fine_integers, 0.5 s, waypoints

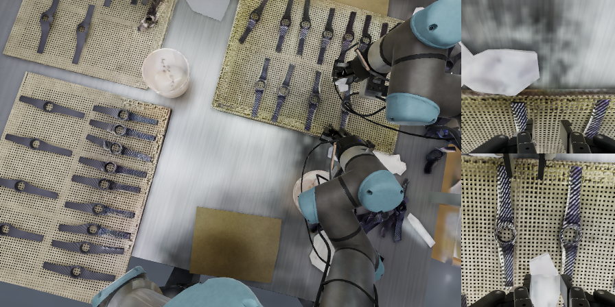R 796 -70 95, 16 0 -99, -1 100 0, 37. L 652 -97 49, 60 -4 -80, 6 100 -1, 36. Camera 443 226 708, 10 -2 -99, 20 -98 4
79578,-7004,9468,-104,29848,-12,3744,65218,-9678,4907,750,24947,-343,3616

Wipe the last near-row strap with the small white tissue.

78121,-8111,9773,-69,29984,-51,0,65323,-11387,4660,763,24954,-322,3621
